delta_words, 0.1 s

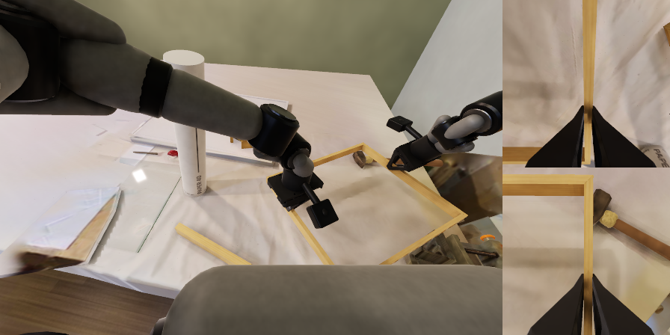R 415 415 418, -15 92 35, 91 -1 42, 9. L 96 412 276, 1 100 -2, -91 0 -42, 9. Base. Camera 495, 1 71 70, 100 -1 0

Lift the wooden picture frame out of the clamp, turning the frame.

R left 17 up 2 away 14 ccw 6 close 9 L left 1 up 2 near 18 tipaway 1 ccw 6 close 9 B500500500
